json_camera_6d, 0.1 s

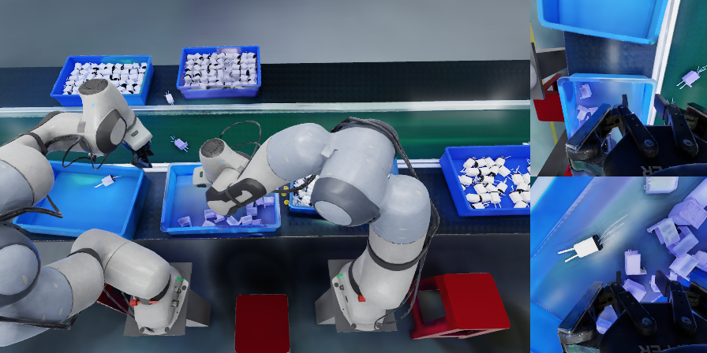R -142 85 1128, 1 48 88, 75 58 -32, 55. L -394 -58 1020, 4 46 89, -9 -88 47, 45. Camera 1097, -1 -49 -87
{"right": {"position": [-0.142, 0.085, 1.128], "rotation": [0.661, -0.663, 0.352, 0.750, 0.576, -0.324], "gripper": 0.055}, "left": {"position": [-0.394, -0.058, 1.020], "rotation": [-0.995, 0.097, -0.001, -0.086, -0.881, 0.465], "gripper": 0.045}}

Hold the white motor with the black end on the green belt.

{"right": {"position": [-0.144, 0.090, 1.130], "rotation": [0.661, -0.660, 0.356, 0.750, 0.576, -0.326], "gripper": 0.056}, "left": {"position": [-0.394, -0.057, 1.021], "rotation": [-0.995, 0.097, -0.003, -0.087, -0.880, 0.466], "gripper": 0.045}}
